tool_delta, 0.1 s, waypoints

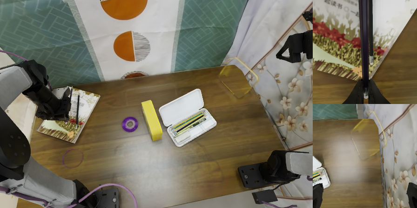R 397 342 346, -6 88 48, 99 -1 14, 90. L -346 579 248, 4 100 -7, 99 -3 12, 5. Camera 665, 0 88 47, 100 0 0

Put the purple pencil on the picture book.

R500500500 L505486514502503501495
